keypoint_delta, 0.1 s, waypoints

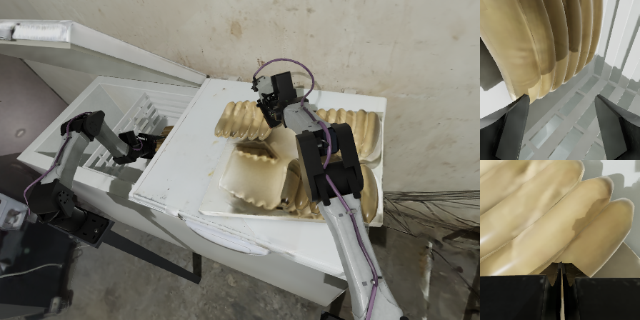R -28 650 618, -46 60 65, 82 0 58, 0. L -584 902 781, 16 62 77, 25 -78 57, 75. Camera 980, -16 81 57, 98 19 0

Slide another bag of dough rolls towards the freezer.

R498498499498500498498500499 L486467439512543476504516463
